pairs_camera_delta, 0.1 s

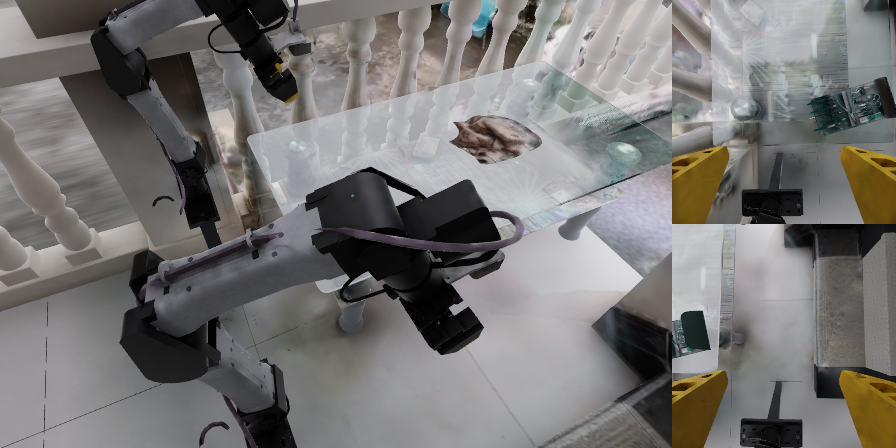R 137 102 549, 45 41 80, 42 69 -59, 94. L -116 -316 913, 42 44 79, 38 71 -59, 94. Camera 791, 0 -65 -76

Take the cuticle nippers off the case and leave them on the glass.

L: position x=+5 y=+11 z=+3 rotation rx=-0.4 ry=-2.0 rz=-1.4 grip=-40
